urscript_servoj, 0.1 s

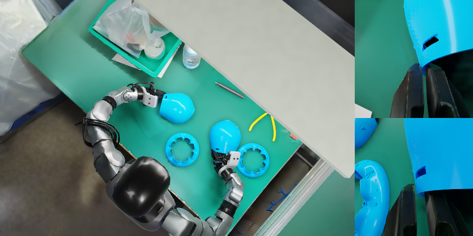R joints -25 -41 12 10 51 43 45, 267 -119 21, 36 78 -51, 45 -62 -64, 7. L joints -48 65 -79 45 -38 -46 -19, 329 200 21, 61 -60 -51, -78 -35 -52, 4. Camera 153 -15 1171, 11 9 -99, 62 -79 0
servoj([-0.4292, -0.7207, 0.2147, 0.1785, 0.8871, 0.7526, 0.7823]) # right
rq_move(232) # right
servoj([-0.8375, 1.1342, -1.3728, 0.7811, -0.6690, -0.8044, -0.3269]) # left
rq_move(243) # left

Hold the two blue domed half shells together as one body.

servoj([-0.4246, -0.7430, 0.1926, 0.1268, 0.9207, 0.7985, 0.7557]) # right
rq_move(255) # right
servoj([-0.8478, 1.1871, -1.3701, 0.7070, -0.6716, -0.7753, -0.3271]) # left
rq_move(255) # left
